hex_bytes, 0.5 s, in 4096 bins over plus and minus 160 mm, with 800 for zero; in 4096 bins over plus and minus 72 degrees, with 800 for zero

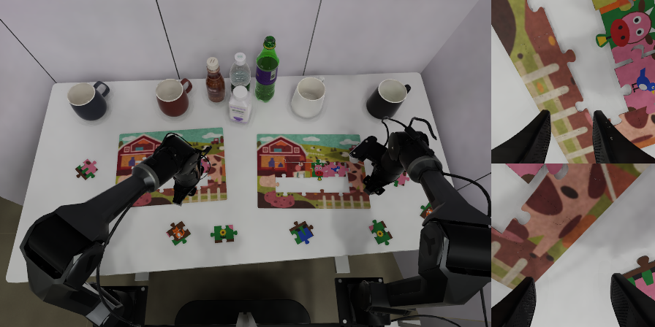R 358 802 284, 9 100 -2, 73 -6 68, 55. L -138 795 274, -3 100 6, 32 -5 95, 31. Camera 848, 1 92 39, 100 -1 0

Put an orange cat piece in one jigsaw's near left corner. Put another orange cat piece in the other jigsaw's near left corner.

385A2E8767FE86AD6D665708352814818867A6F551
